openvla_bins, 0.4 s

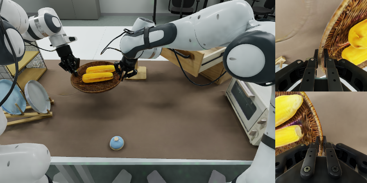R -90 -72 884, -38 67 64, 92 37 15, 12. L -359 -97 911, 28 89 36, 93 -15 -34, 14. Camera 671, 0 -75 -66

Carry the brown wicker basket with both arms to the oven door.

128 128 128 129 128 128 0 128 128 128 128 128 127 1
